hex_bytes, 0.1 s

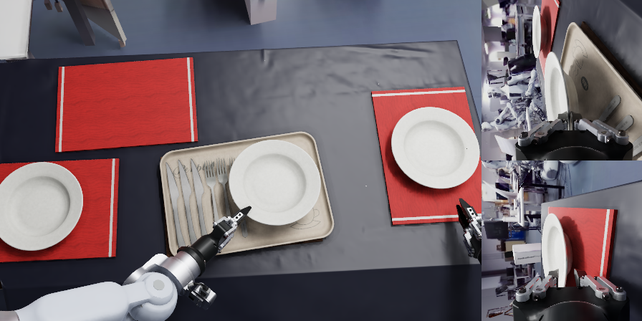R 496 1162 334, -19 35 92, 7 94 -34, 25. L 16 1154 322, 64 35 69, -23 94 -25, 6. Camera 1225, 0 93 36, 100 0 0

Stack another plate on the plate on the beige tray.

800801807800800800B6A8007FD7FD800800800FFF
